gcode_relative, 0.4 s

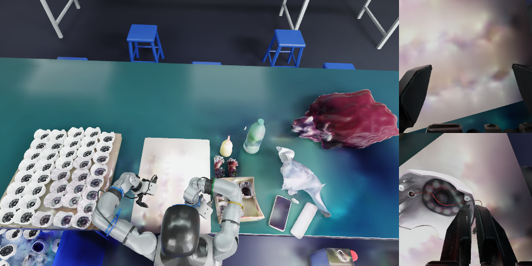R 188 -24 83, -5 -7 -100, -86 52 0, 5. L 237 177 99, -15 -44 -89, -97 24 5, 81. Camera -148 -29 1180, 57 -1 -82, 1 -100 2

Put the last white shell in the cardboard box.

T1 G91 G1 X0.1 Y0.4 Z18.8 A0.0 B0.0 C0.0 S0.0
T2 G91 G1 X0.0 Y0.0 Z0.0 A0.0 B0.0 C0.0 S81.8
